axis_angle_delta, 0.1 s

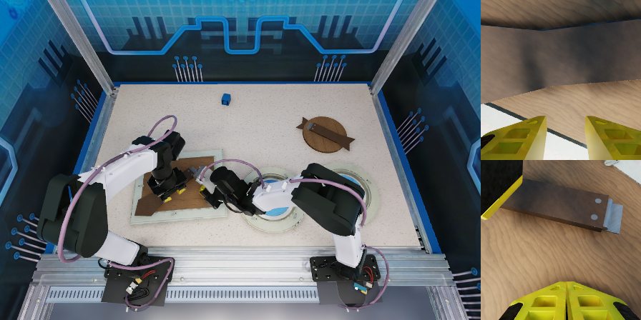R 247 129 31, 39 69 -61, 87 -49 0, 0. L 218 223 55, -8 -1 -100, 59 -80 -4, 27. Camera -108 4 844, 50 0 -87, 0 -100 0

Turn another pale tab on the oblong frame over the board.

right position: -0.7 -1.4 -2.5; rotation: -0.86 0.51 0.00 5.1
left position: -2.6 -1.3 0.8; rotation: -0.34 -0.17 0.93 9.2; gripper: 2.8
